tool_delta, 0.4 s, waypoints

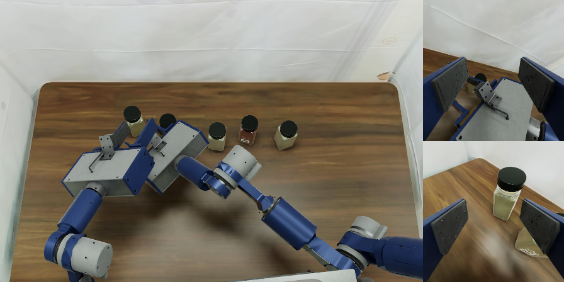R -165 1104 380, -59 60 54, 67 -1 74, 64. L -150 951 345, 33 44 84, 87 -49 -8, 61. Camera 1205, 0 95 32, 100 0 0

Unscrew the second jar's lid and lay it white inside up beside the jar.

R451494478484508510501 L496501535513465518501
